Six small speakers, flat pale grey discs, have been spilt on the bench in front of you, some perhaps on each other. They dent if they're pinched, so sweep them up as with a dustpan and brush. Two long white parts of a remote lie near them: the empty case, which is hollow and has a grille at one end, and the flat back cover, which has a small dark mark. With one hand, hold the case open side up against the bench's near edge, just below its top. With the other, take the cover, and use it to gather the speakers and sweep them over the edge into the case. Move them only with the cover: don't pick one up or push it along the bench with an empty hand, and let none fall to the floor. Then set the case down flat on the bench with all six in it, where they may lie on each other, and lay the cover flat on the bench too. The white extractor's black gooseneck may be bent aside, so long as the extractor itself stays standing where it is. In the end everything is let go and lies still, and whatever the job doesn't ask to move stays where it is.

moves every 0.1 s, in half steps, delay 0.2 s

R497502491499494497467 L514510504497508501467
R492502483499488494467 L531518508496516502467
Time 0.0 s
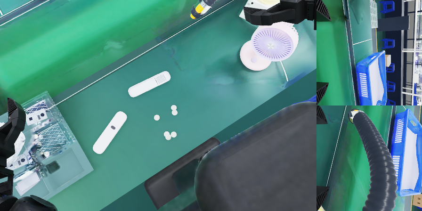C578 R559630349439560552567502575094e645626277 L403629285471528592595501530095e474656189

R483504463500476488472e521468509 L564542515491532503471
R478508445501464484487e526458512 L591562521485546505485
R474516430500454478500 L606576524480554506500e463472424
R470518426498450477500 L610578526480558506500e450468437
R463524428501448477500e523432531 L611582524480558506500
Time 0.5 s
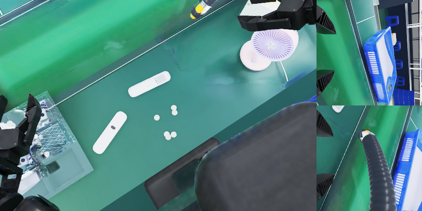C578 R555632339435567537548498587062e648620280 L418637289496534594600506502062e471654180

R459534431501448477500e530406534 L614580526481558507500
R457552430497446475500 L615578524481558507500
R456558438496448473500 L612576525481558507500
R456562438496448473500 L612574525481558507500
R459562445496448476500 L612572525481558507500
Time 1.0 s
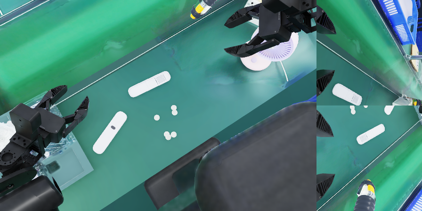C578 R545639322440580507501492600062e650599292 L448657295540550576586508450062e457647174

R463558450495454478500 L607568526483556508500
R471554457496460476500 L600564526484554506500
R481538474499472483500 L572546518488538504500
R489526484499484490500e452468531 L545528512493522503500
R494510494499492497500 L520512506497510501500
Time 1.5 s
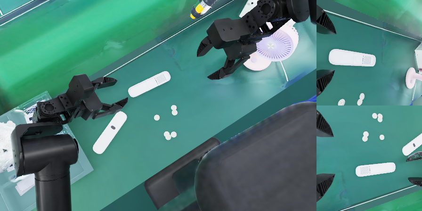C578 R534652309459590483459498591062e636567313 L475675301566563541551501414062e446644190

R497502498 L507502504
hold
hold
hold
hold
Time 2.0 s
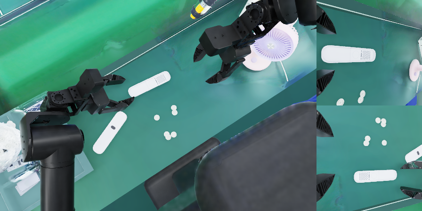C578 R533655308462591481454500589062e630563316 L479677302568564535545500411062e446644195

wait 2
L512502493500502500460
L524502489500502500460
L531508485500502500462
L532514483500502500480
L522520488500502500491
L509520494
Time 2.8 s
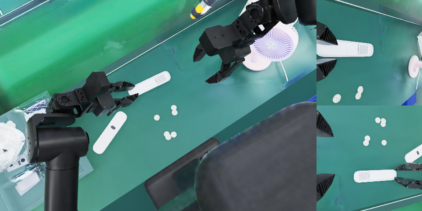C578 R533655308462591481454500589062e630563316 L483678300569564534544500410021e447644194

L501516498
L500512500
L500506500
hold
hold
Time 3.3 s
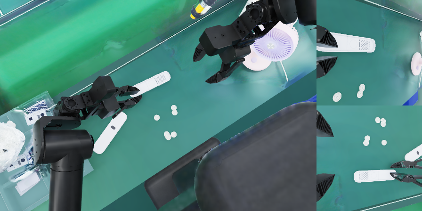C578 R533655308462591481454500589062e630563316 L485682299569564533543500410016e448645193

hold
L499502502499498502484
L500502500499498502484
L503498499500500500491
hold
hold
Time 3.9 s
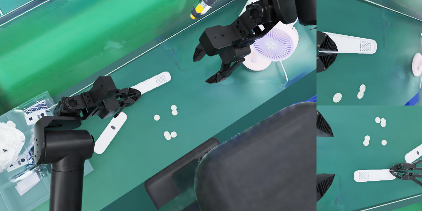C578 R533655308462591481454500589062e630563316 L485682299569565533544500410001e448645192

hold
L504484491
L508468481
L521472445502498501499
L537482414500496500499
R487506494500498500500 L549496387498494499499
R473510487500494500500 L551500381501494498499
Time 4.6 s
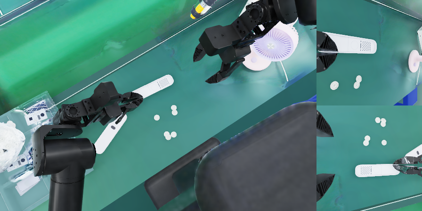C578 R533655308462591481454500589062e629563317 L488677292568565535545501411001e449644184

R443522475498486499500 L555504374498496499499
R416532465498480499500 L555502374498494499499
R401540458501476498500 L555502374
R398542455501476498500 L554504373497496498499
R396540454498474499500 L557512379496496500499
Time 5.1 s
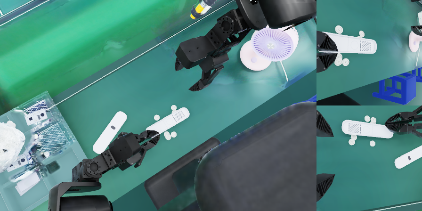C578 R518660302464591477445500583062e609558324 L502677262566564539550501413001e455633153

R395540456498474499500 L562520383496496500499
R392540457500476500500 L552518412
R392540457500476500500 L538514441
R398538458500478500500 L516506475
R402536460500478500500 L504504491
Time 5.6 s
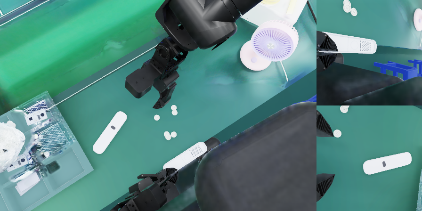C578 R491670290471591469427500568062e573562328 L515680237565564540553501415001e465612131

R429526473500484500500e437548483
R455516485500492500500e468542494
R482508495
R495502497 Le511504498
Le511504498
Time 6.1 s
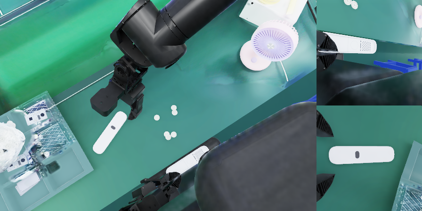C578 R472677283476591465418500557062e554572324 L516680234565564540552500415001e466609130

hold
hold
hold
R495504492500498500485 L500504500
R491510485500498500485 L502508501
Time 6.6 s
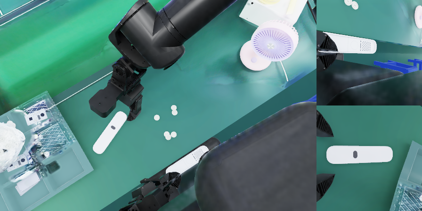C578 R472677282476591465418500557062e553573323 L516680234565564540553500415001e467610130

R490518482500498500489 L503512502
R491524485e494536501 L502514504
R495522492e502538504 L501512503
R498516492 L501508503
R498510499 L501506503
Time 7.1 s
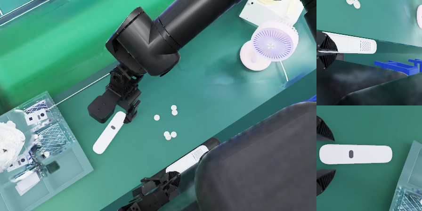C578 R470681280477591466417500556048e551577323 L516683235565564540553500415001e467611130

R500506500 L501504503
Re507516504
Re505514503
R500500496
R500500496
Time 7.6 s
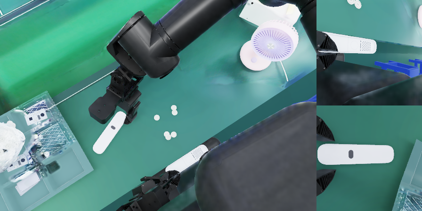C578 R470683280477591466417500556048e552581323 L516684235565564540553500415001e467612131

R500500496
hold
hold
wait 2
R500500500500498500480
R500500500500498500480
